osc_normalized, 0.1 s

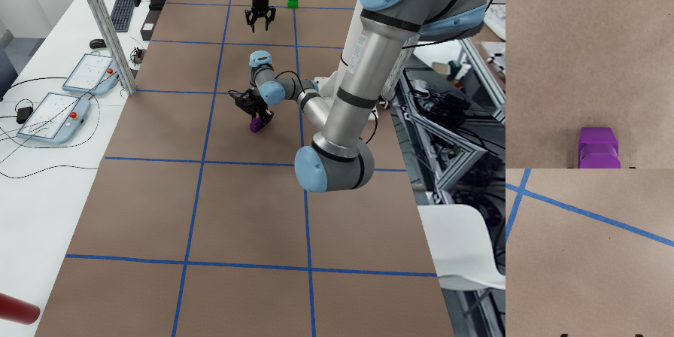R 397 -263 173, 0 1 -100, -95 -31 0, 63. L 389 193 26, 0 0 -100, 74 -67 0, 52. Camera 384 1103 993, 2 -57 -82, -100 -4 1

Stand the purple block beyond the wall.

[0.000, 0.000, 0.000, 0.000, 0.000, 0.000, -0.41, 0.000, 0.000, 0.000, 0.000, 0.000, 0.000, -0.19]
